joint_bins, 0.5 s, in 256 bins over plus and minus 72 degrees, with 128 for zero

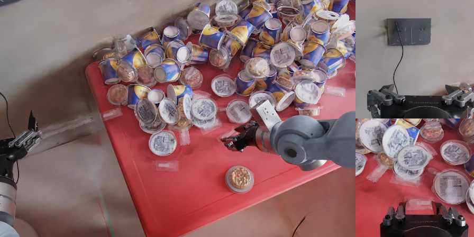R joints -120 -21 54 121 103 -13 25, 437 -273 10, 51 17 -84, 32 -95 0, 50. L joints 57 -43 -19 -131 -57 33 -35, 549 224 243, 96 -11 -24, -12 -99 -3, 104. Camera 102 -2 887, 44 -15 -89, -33 -94 0

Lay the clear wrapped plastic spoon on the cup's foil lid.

134 133 127 131 128 122 129 97 128 128 128 128 128 128 128 255
